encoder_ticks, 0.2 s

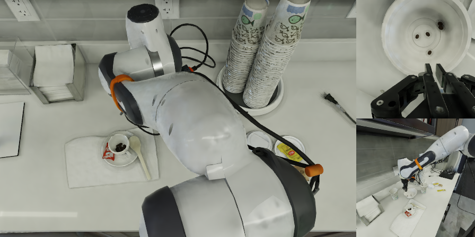R joints 21 48 5 -76 -5 126 -15, 681 312 88, 2 0 -100, -68 73 -1, 15. Camera 204 157 893, 44 7 -89, 14 -99 -1
2283,2593,2108,1180,1991,3482,1876,15

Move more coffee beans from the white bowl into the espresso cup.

2275,2618,2108,1230,1992,3444,1854,15
